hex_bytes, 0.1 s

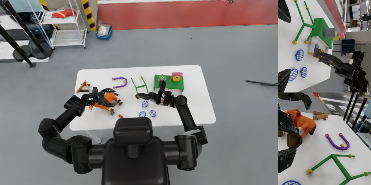R 6 1127 571, -74 58 35, 63 78 4, 33. L -152 1125 565, 92 30 24, 26 -2 -97, 95. Camera 1280, 0 88 47, 100 0 0

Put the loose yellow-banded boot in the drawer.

83A88A7A77878047F1FFF7CF7E57DB83D7987C0010
